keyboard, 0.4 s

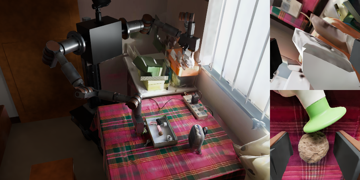R 17 1095 1110, 1 100 0, 24 0 -97, 45. L 400 773 1608, 2 100 1, -69 0 72, 72. Camera 1117, 0 56 83, 100 0 0

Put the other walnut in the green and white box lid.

R> a1 f2 w1 x10
